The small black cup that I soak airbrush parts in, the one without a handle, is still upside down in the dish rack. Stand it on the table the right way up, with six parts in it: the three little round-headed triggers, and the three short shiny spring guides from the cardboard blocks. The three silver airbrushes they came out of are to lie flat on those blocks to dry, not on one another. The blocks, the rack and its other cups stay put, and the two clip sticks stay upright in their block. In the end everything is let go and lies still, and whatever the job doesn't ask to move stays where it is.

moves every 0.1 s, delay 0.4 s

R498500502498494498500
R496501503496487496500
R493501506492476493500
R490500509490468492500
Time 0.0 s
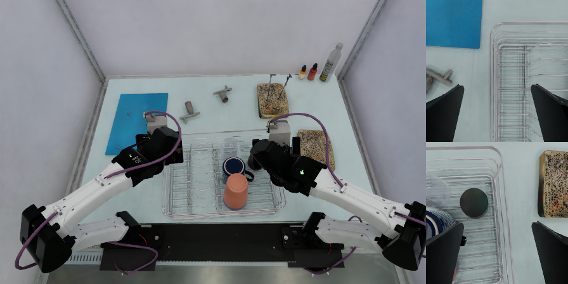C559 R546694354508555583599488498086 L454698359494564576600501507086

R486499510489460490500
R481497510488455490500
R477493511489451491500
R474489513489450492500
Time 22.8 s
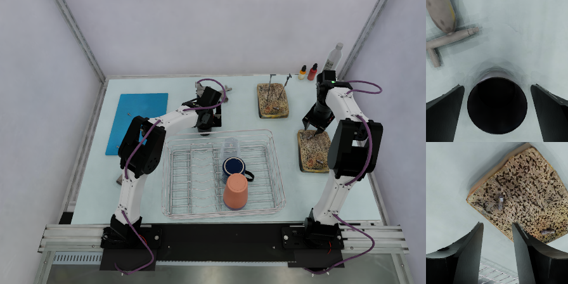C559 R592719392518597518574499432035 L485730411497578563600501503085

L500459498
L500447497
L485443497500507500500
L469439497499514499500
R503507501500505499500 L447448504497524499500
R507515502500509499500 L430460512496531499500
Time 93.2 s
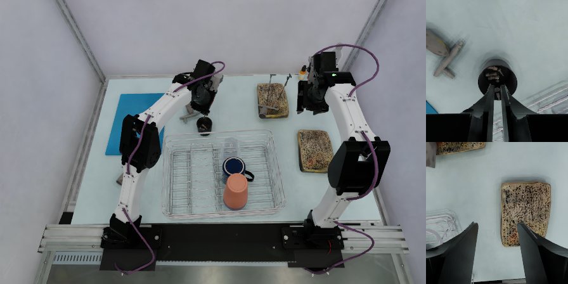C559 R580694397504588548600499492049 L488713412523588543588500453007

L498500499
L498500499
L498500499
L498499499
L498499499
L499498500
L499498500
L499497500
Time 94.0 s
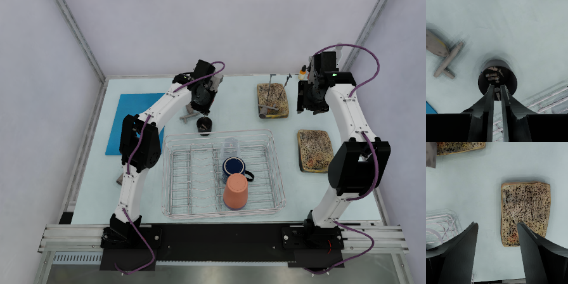C559 R580693397504587548600499492049 L488713412523588543588500453007

L499497500
L499507497
L498517494
L498524493
L500522497
L504516504504500498494
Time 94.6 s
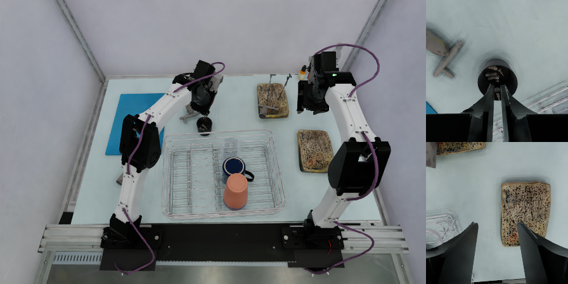C559 R580693397504587548600499492049 L488714411523588542588500453007

L505513507505500497494
L506510508505500497494
L505511507504500498494
L505506506503500498494
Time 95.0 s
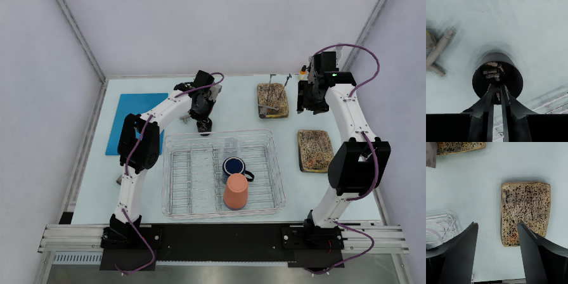C559 R580693397504587548600499492049 L486724407520590538588500453007

L504503505503500498494
L503502503
L502502501
L502500502501500500514
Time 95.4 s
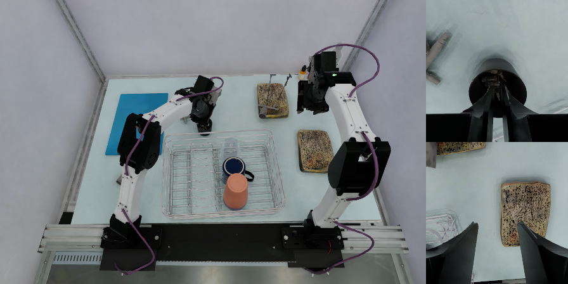C559 R580693397504587548600499492049 L487728408522589541588500453007

L503499502501500500511
L502499502501500500510
L502499501
L502499501
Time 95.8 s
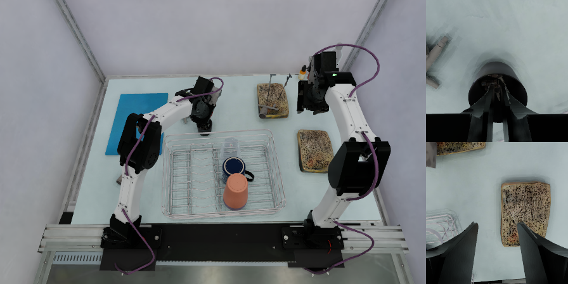C559 R580693397504587548600499492049 L487729408522588542588500453007

hold
L501488500
L501476500
L501461501
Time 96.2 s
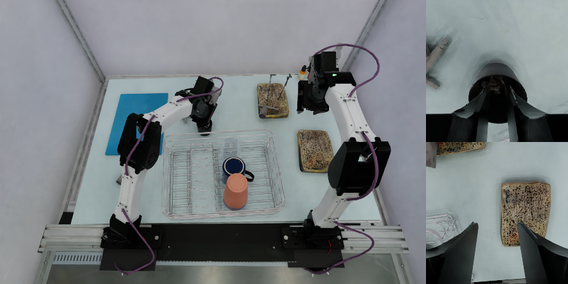C559 R580693397504587548600499492049 L487729409523588542588500453018

L500449500
L492449504502493499500
L483454506503485498500
L473469512507475498500
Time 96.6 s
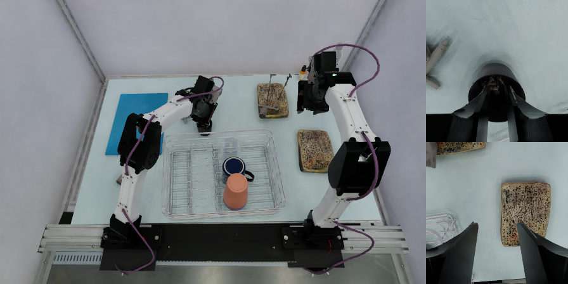C559 R580693397504587548600499492049 L488727409523587543588500452018

L466480520511466498500
L464488527515461498500
L461494532518457498500
L458500538520455498521
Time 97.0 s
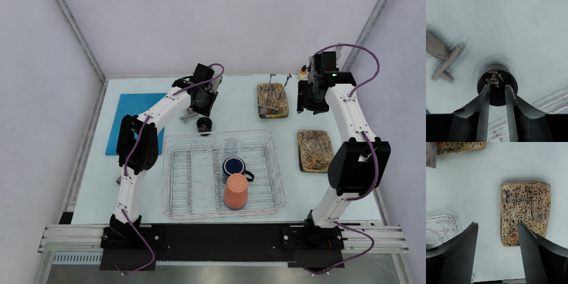C559 R580693397504587548600499492049 L488714412523585548590500457018

L456503541522454498521
L459514540520460499539
L462529539517467501525
L470539531510477502517
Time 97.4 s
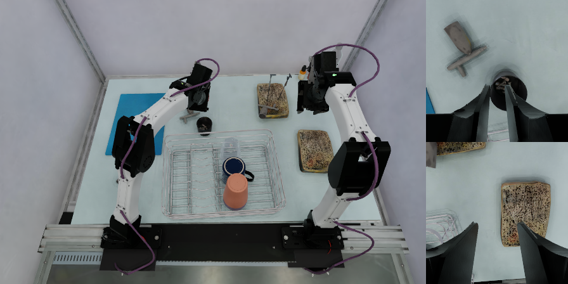C559 R580693397504587548600499492049 L482711417506578562599503487021

L475546522504485503500
L481535512500491503500
L484521508501493502500
L486513506501495502500
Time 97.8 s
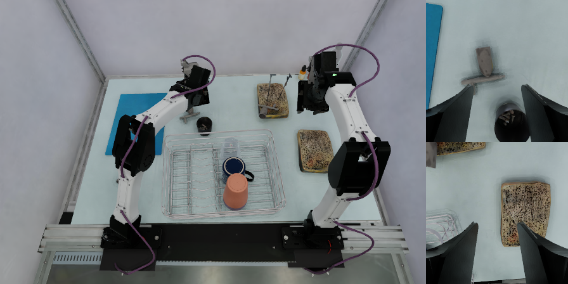C559 R580693397504587548600499492049 L474711427485565575598500520061

L487512505500495502500
L486514503499495502500
L486515501498496502500
L487515501498496502500
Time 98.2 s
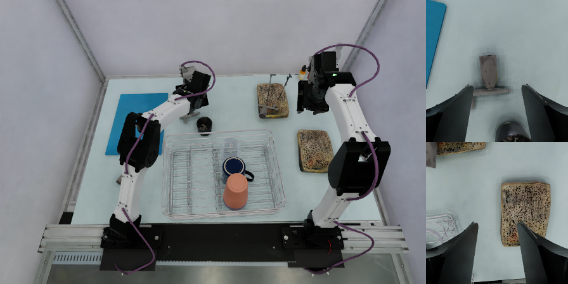C559 R580693397504587548600499492049 L472718431480563575596500526062

L490514500498497502500
L496510499
L500504499
L502499499
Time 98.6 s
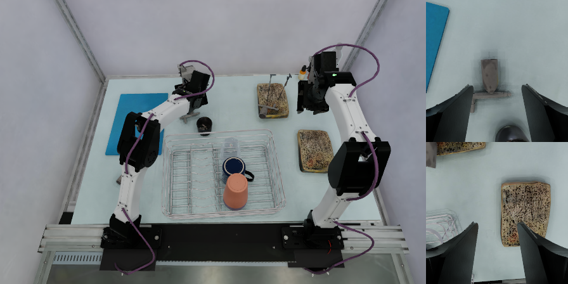C559 R580693397504587548600499492049 L470718432478562575596499528062

L502497500
L502497500
L502497500
L502497500
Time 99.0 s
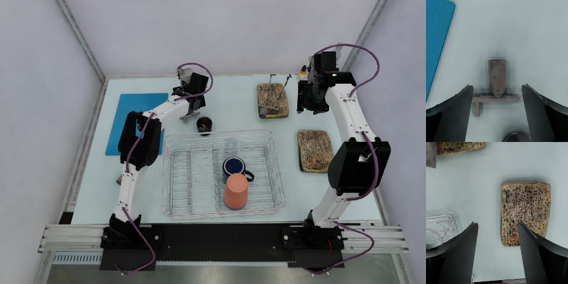C559 R580693397504587548600499492049 L468722432475563573595502531062

L501497500
L501498500
L501497500
L500497500
L500498500
L500498500
L501498500
L500498500
L500498500
L500498500
L498505507
L496512515
L496519518
L496526519
L497529515
L500526511
L504520509500504500500
L504518507500504500500
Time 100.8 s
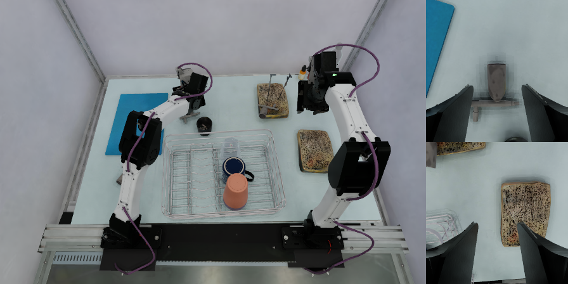C559 R580693397504587548600499492049 L467724434474562574595501532062

L503516505499504500500
L502517502498503501500
L501517500497503501500
L501517499496503501500
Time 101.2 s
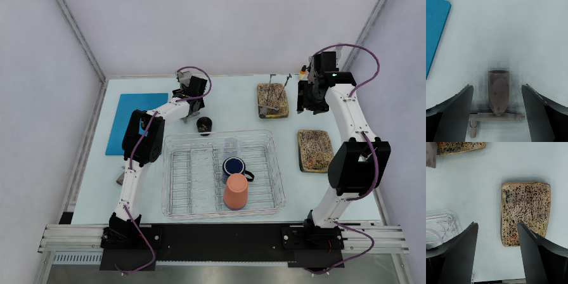C559 R580693397504587548600499492049 L466730436474562574594501533062

L500517498496503502500
L500518498496503502500
L500516498496503501500
L500511499497502501500
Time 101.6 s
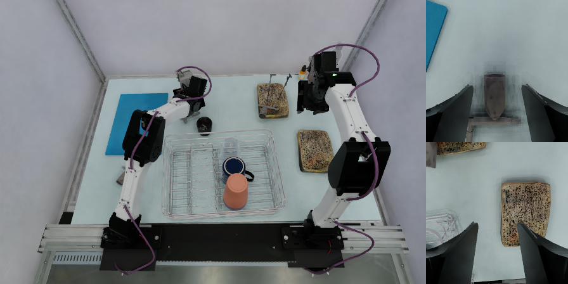C559 R580693397504587548600499492049 L467729438474561575594499533062

L500503500499502500460
L499498501500501500460
L499498500500500500463
L500498500500500500486
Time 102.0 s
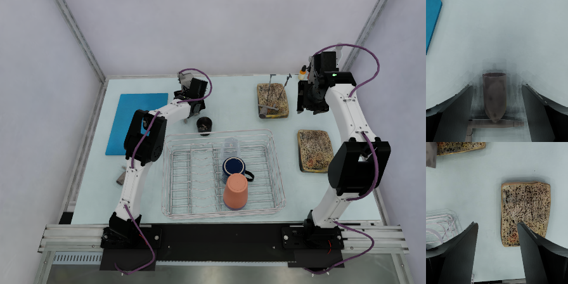C559 R580693397504587548600499492049 L467734437475563574595501531062

L500498500500500500486
L500498500500500500486
L500488500
L500479500
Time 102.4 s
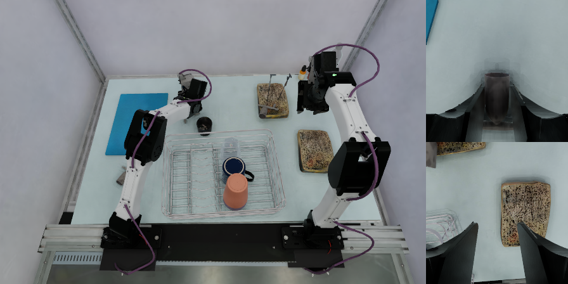C559 R580693397504587549600499492049 L467734437476563574595502530029

L500475500
L500470500
L500471501
L501471503
L501471504504499499490
L501471505504499498490
L505460498504501498490
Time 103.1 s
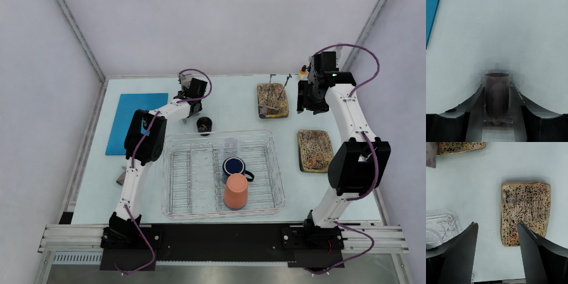C559 R580693397504587549600499492049 L467734436476565572596503529029

L507449490504503498490
L518431478505506498490
L527420468505508498490
L546428463504516499490
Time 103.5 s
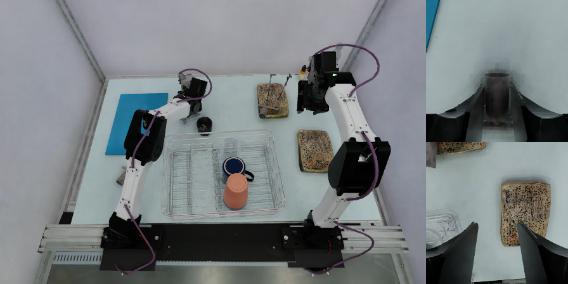C559 R580693397504587549600499492049 L466734435475566571595504529029

L566443460502524499490
L581471469499529501490
L587493478497531502490
L586502499497527502490
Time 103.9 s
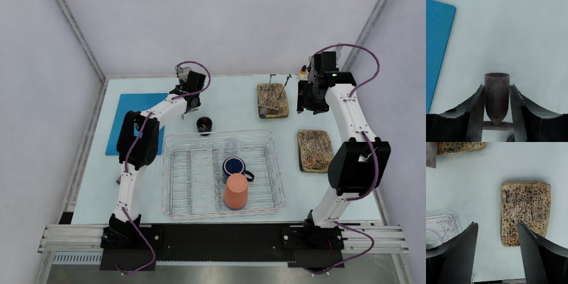C559 R580693397504587549600499492049 L470714431480563575597501525029

L586505517499522501490
L571524517498515501490
L556541507497511503490
L536553492495507504490
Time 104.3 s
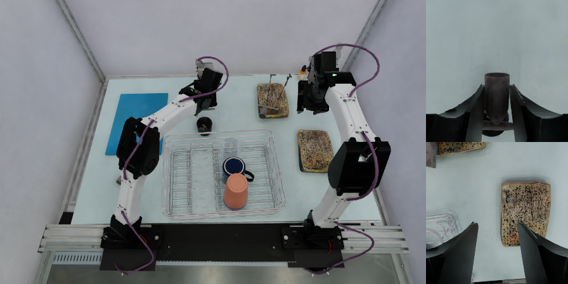C559 R580693397504587549600499492049 L494705424502562579600500497029

L528550488497504503490
L524540489
L523534491502502498490
L522531495503501498490
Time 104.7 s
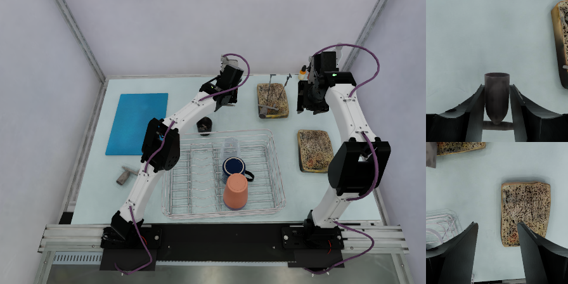C559 R580693397504587549600499492049 L512714430511563577599501485029

L520530496503500498490
L517522498503499498490
L513515498503499498490
L511508499503498498490
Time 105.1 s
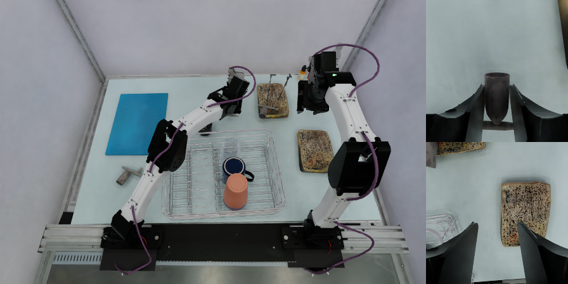C559 R580693397504587549600499492049 L515724427512565575598503482029

L510506500503498498490
L509505499502498498490
L509505499502498498490
L508505498
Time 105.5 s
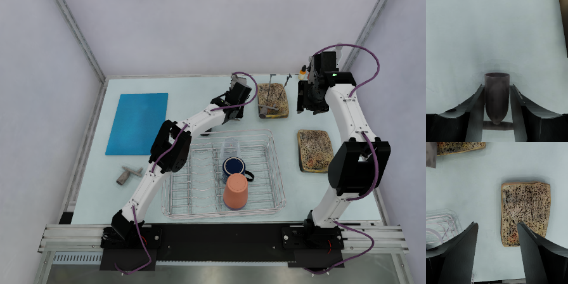C559 R580693397504587549600499492049 L517728426512565575598503481029

L506505498
L503503500
L499501501
L497501501
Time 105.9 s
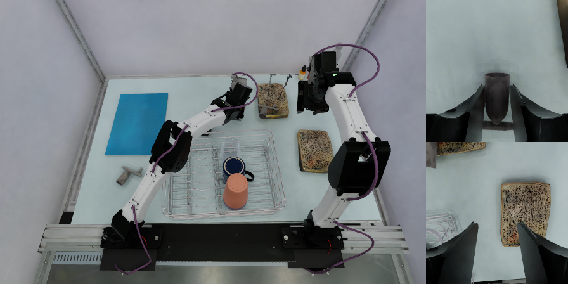C559 R580693397504587549600499492049 L518729427512564576598502482029

L497501501
L497501501
L497501500
L498501500
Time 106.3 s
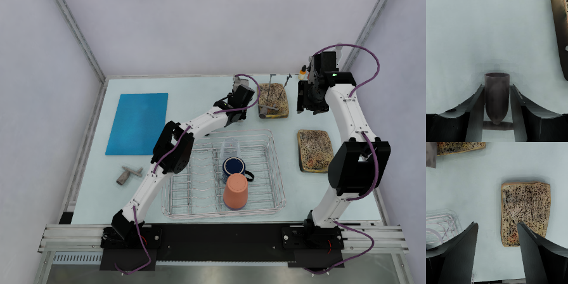C559 R580693397504587549600499492049 L520729426513563577599501483029

L498500500
L498499501
L498498501
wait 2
L500504499
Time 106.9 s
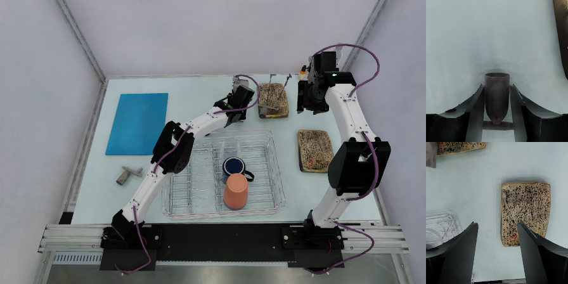C559 R580693397504587549600499492049 L520730426512563576599501483029

L500509499
L500513499
L500513500
L502508502
L502506502
L502503502
L502502502
L501503501501501500516
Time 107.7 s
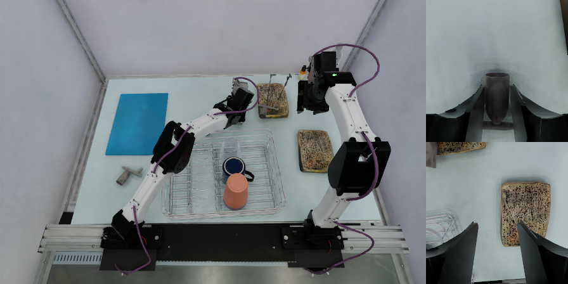C559 R580693397504587549600499492049 L519733425512564576599502483029

L501503501500501500516
L501503500500501500514
L500503499
L501504499
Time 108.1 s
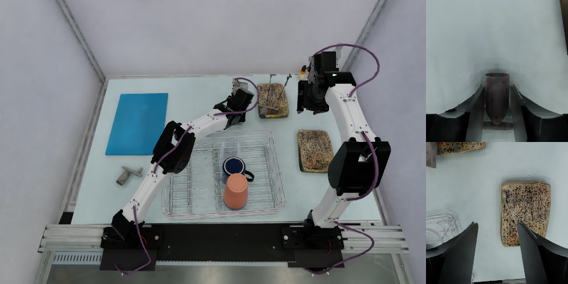C559 R580693397504587549600499492049 L520733426512564576599501483029

L500504499
L500504499
L500492497
L500478497
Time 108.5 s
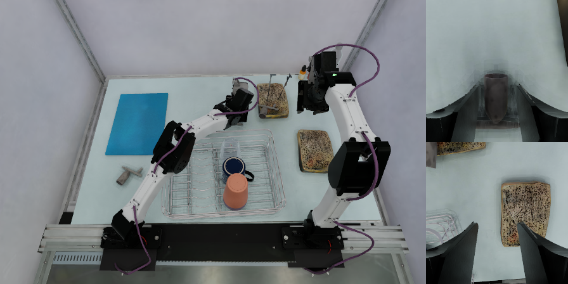C559 R580693397504587549600499492049 L520733426513563577599501483043

L497464496
L493450497
R488504504 L481432492
R475508508501501500500 L471414488501503498500
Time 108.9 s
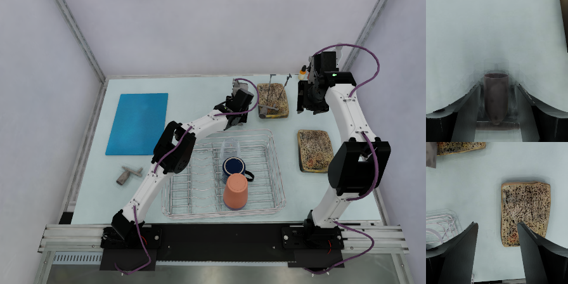C559 R580693397504587549600499492049 L520734426512563576599501483043

R453516516502502500505 L456407477502507497500
R438523522502504500505 L443412469502510497500
R430532526502506499506 L437426462501512498500
R430535529502509499500 L441438461502514497500
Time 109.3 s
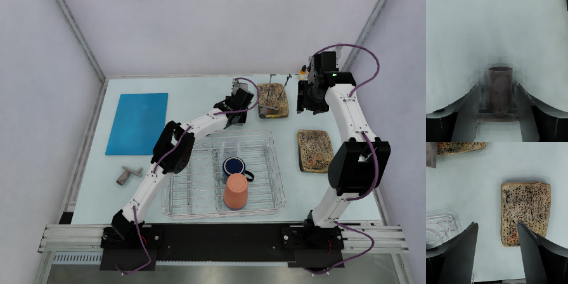C559 R579693397504587549600500492049 L518732423511566574598504482043

R432531532505511498500 L447446460502516497500
R433527534506512498500 L448451458501517497500
R433526533507512498505 L447453457501518497500
R433527532506512498505 L444456454501518498500
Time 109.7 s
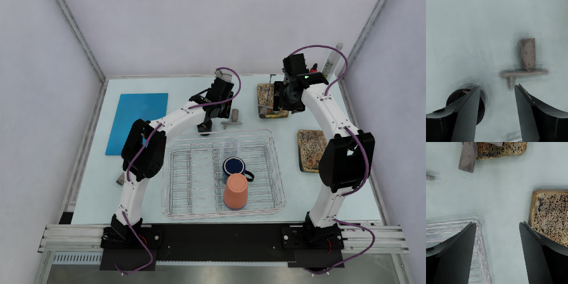C559 R555700402502587550600500496056 L497709412516568572597503475043

R446535528505511498505 L440468449499518499500
R460541525503510497500 L440478445497519500500
R485541517501509496500 L440491443496515501500
R500536515501508496500 L440500442495511501500
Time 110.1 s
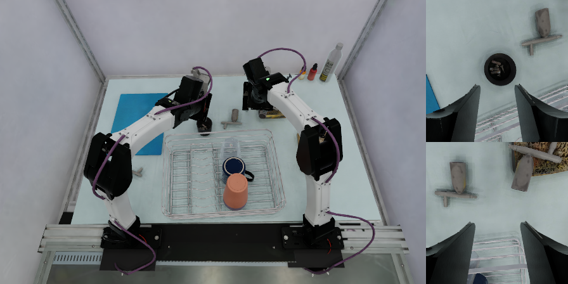C559 R530708412503584554600501493060 L478697401525567570593501465043

R508522510502507497500 L442509441495508501507
R508512508502506497500 L443514441495505500507
R509511505501505497500 L445521443496504500509
R510512502500505496500 L448526445496504499500
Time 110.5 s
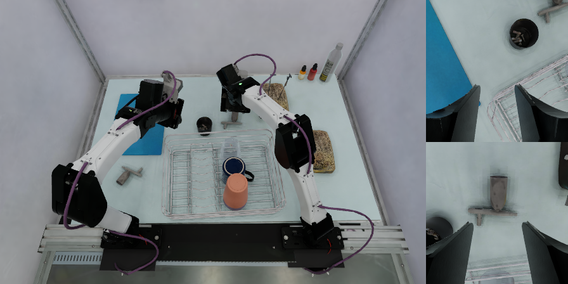C559 R518717417505583555599501490061 L459692389531567567590502457043

R510512502499505496500 L450530447496505499506
R510513502499505496500 L452531448497506499500
R509513501499504496500 L455532449497507499506
R508510500499503497500 L457532449498508498500
